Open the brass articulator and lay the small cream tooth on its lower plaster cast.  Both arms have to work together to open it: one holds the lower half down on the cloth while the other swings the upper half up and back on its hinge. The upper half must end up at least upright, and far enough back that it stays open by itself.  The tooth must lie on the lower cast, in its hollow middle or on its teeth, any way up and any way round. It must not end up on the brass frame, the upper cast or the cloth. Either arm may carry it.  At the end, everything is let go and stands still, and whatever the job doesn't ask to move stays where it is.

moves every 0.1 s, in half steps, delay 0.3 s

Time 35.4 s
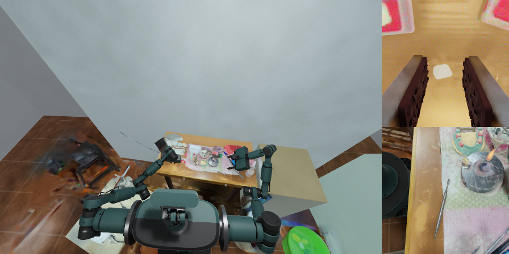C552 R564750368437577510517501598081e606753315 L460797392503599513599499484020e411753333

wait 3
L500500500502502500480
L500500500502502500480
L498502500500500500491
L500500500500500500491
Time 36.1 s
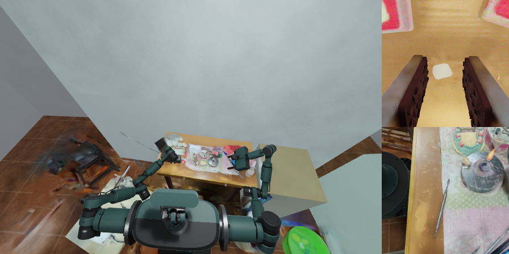C552 R564750368437577510517501598081e606753315 L460797392503599514599499484015e411753333

L500500500500500500491
L500488500
L500476500
L500476500
L500488500
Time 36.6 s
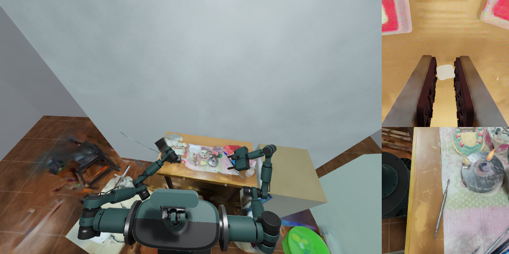C552 R564750368437577510517501598081e606753315 L460797392503599514599500483009e411753333

hold
hold
hold
L528472494501502492491e508492503
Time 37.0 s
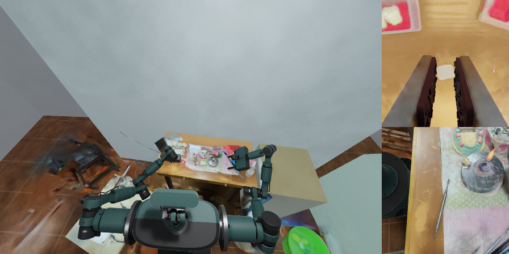C552 R564750368437577510517501598081e606753315 L459794392502599514599500483009e412752333

L586400471502506476491e529472514
L638324437501514460491e550448522
L644290409501524454491e560436524
L611310399503526462491e554440518
L563378425502520478491e535458509
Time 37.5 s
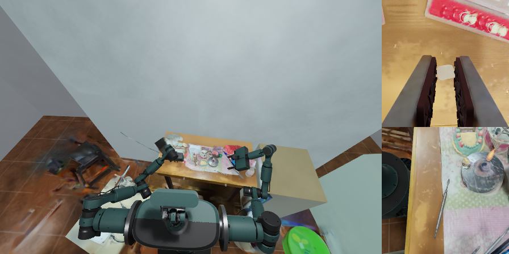C552 R564750368437577510517501598081e606753315 L472779387516598514597487480009e415749335

L522454468501510492491e514482503
L502492498
hold
hold
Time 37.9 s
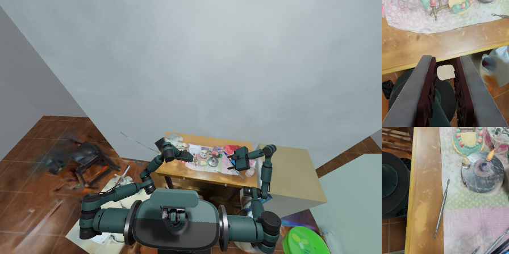C552 R564750368437577510517501598081e606753315 L492746369540591511587466465009e425738338

hold
L506504502500496500491e504498500
L523516506496486502491e510498495
L543532513494476502491e516494493
L557548518494466502491e521494490
L566560521494458504491e525492488
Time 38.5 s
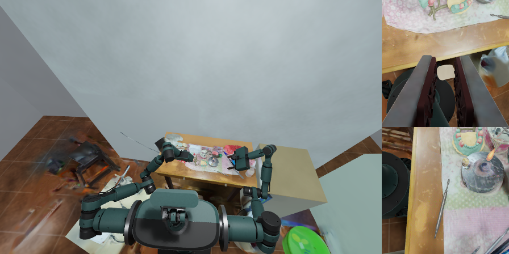C552 R564750368437577510517501598081e606753315 L493747370539591511588466468009e426738338

L568568525498454504491e529488486
L564572529502454502491e531490484
L558572528506458502491e531488484
L550570528508460501491e529486484
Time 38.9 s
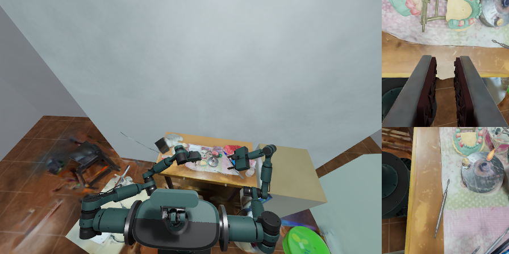C552 R564750368437577510517501598081e606753315 L506758374533593518594467496009e430736336

L540560527510466499491e527488484
L532548522510474497491e521490486
L523534516508482497491e515492491
L511520509506490500491e510496495
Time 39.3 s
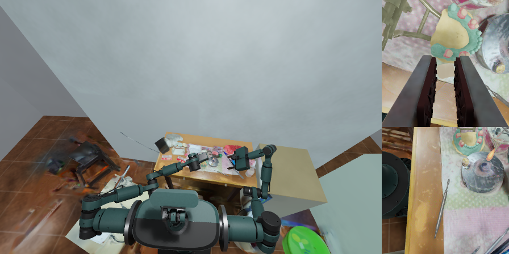C552 R564750368437577510517501598081e606753315 L518774381524592531591467526009e437733333

L504506502e502500498
hold
hold
hold
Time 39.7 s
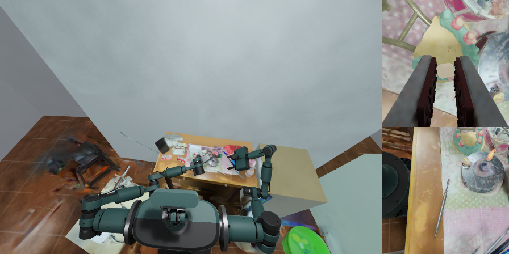C552 R564750368437577510517501598081e606753315 L522780383521590539587465535009e440732331

hold
L503508508
L503516514500498500491
L503514512
L505512510e514506479
L505514510498500498491e516508475
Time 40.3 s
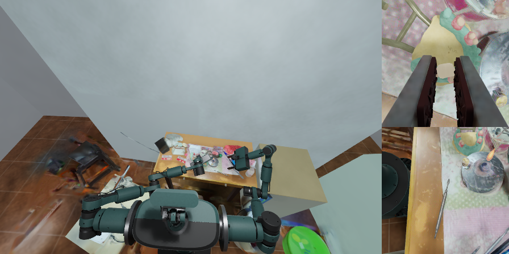C552 R564750368437577510517501598081e606753315 L522782384521590539587465535009e440732330

L504516504
L502510506
L502510504
L500512504500498500491
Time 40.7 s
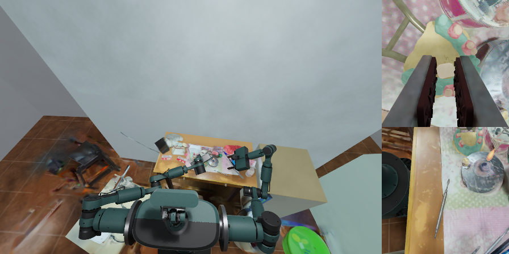C552 R564750368437577510517501598081e606753315 L523785387521590538586464536009e442732328

L502510504
L502508504e509500489
L502506504e507502487
L502506500
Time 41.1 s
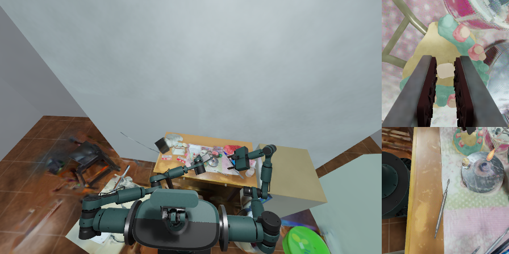C552 R564750368437577510517501598081e606753315 L523788387521590538586464536009e443731327

L500504500
L500504502
L500506502
L500506500
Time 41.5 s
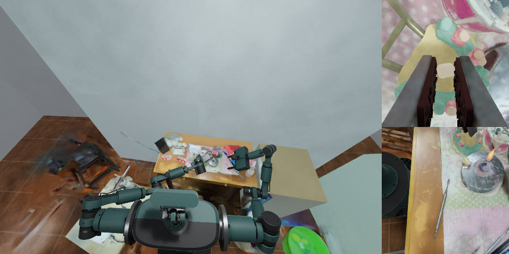C552 R564750368437577510517501598081e606753315 L523789388521590538586464537009e444731326

L500504500
L502504502
L502504500
L500504500
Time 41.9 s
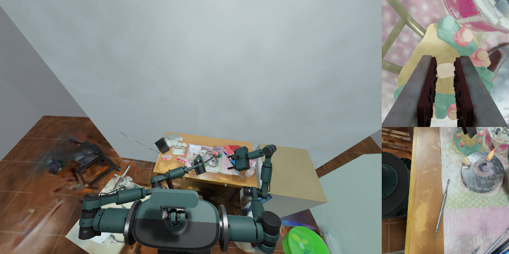C552 R564750368437577510517501598081e606753315 L523790388521590538586464537009e444731326

L500504500
L500504500
L500504502
L500504502
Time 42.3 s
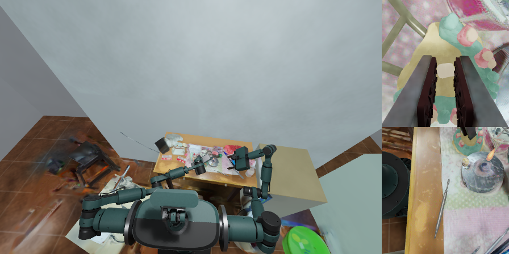C552 R564750368437577510517501598081e606753315 L524791388521590538586464537009e444731326

L500504500
L500504500500498500491
hold
hold
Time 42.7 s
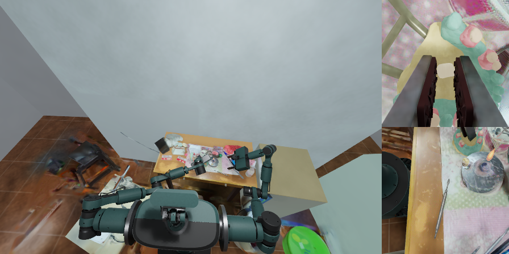C552 R564750368437577510517501598081e606753315 L524792389521590538586464537009e444731326

hold
hold
L500500500500500500514
L500500500500500500505
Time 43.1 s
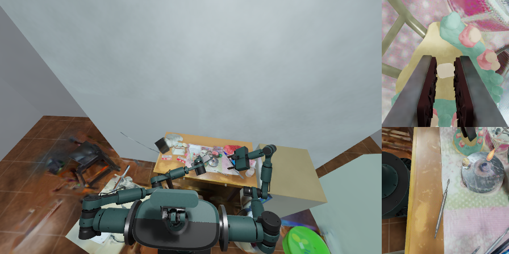C552 R564750368437577510517501598081e606753315 L524792389521590539586464537009e444731326

hold
hold
hold
hold
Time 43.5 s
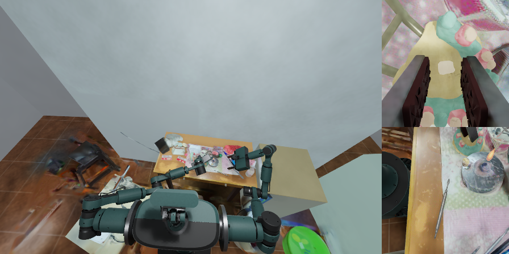C552 R564750368437577510517501598081e606753315 L524792389521590539586464537016e444731326

hold
L498490496
L495478492
L493474492
L491476491
L496488494
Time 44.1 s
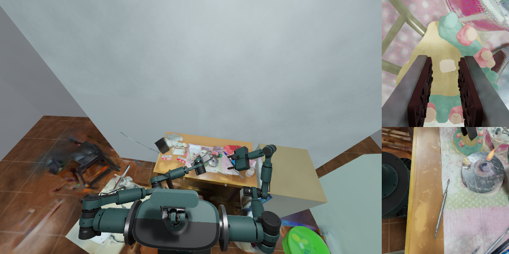C552 R564750368437577510517501598081e606753315 L524790388521590539585464537014e444731326

L498488496
L498476494
L497474492
L497474492
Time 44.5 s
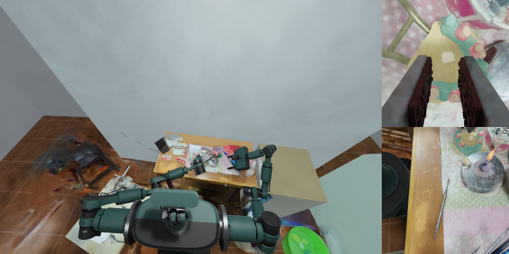C552 R564750368437577510517501598081e606753315 L522786387521590539585464538014e443733325

L495474492
L496474494
L498474494
L500478494e505500492
